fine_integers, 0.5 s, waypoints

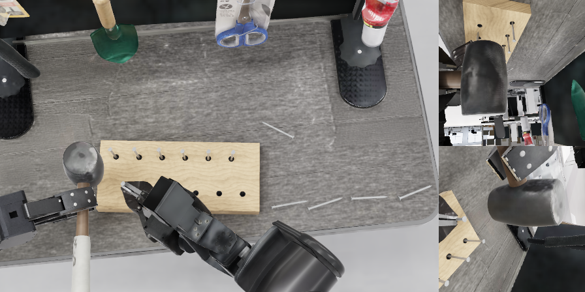R 424 106 69, 59 65 -47, 74 -67 1, 2. L 401 169 145, 25 -90 -36, 0 -37 93, 21. Camera 162 7 1112, 29 -3 -96, -11 -99 0
42405,10622,6853,-21829,-9856,-13115,214,40057,16888,14470,19354,1676,2486,2135

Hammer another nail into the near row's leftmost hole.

42846,10976,6453,-21856,-9700,-13136,0,40035,16689,14470,19215,1738,2531,0
